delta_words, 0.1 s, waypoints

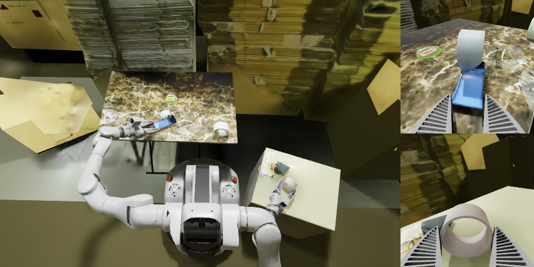R 551 1434 421, 61 26 75, 71 24 -66, 94. L -284 1292 764, 67 56 49, 60 0 -80, 54. Camera 1311, 0 88 48, 100 0 0

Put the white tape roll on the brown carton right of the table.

R down 2 near 2 tipnear 1 open 26 L up 1 away 1 tipaway 0 close 21
